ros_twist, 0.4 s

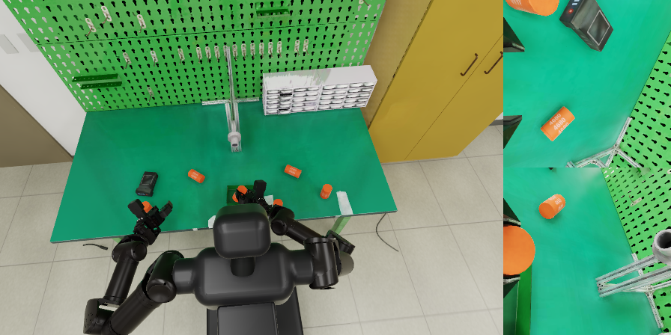R 457 3 135, 79 40 -46, 21 -88 -42, 47. L 416 385 131, 85 -9 -52, 15 -90 40, 69. Camera -185 -33 1394, 53 -2 -85, -7 -100 -3

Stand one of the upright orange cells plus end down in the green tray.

right_twist: {linear: {x: 0.001, y: 0.002, z: -0.020}, angular: {x: -0.82, y: -0.26, z: 0.27}}
right_gripper: {position: 0.030}
left_twist: {linear: {x: -0.005, y: 0.206, z: -0.031}, angular: {x: 0.83, y: -0.06, z: -0.08}}
left_gripper: {position: 0.070}
